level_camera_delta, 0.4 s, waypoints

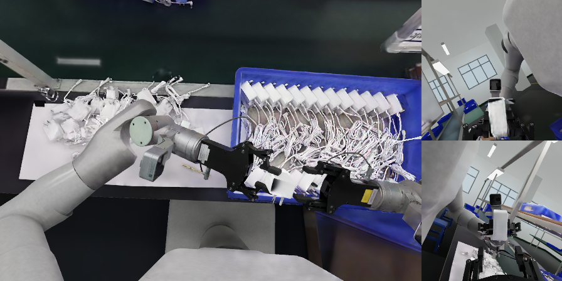R 168 482 34, -95 -28 10, 23 -47 85, 48. L 92 448 42, 83 -35 -43, -24 46 -85, 26. Camera 767, -1 97 23, 100 1 0

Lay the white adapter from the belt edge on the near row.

R498497502501500502501 L501498500500501499474
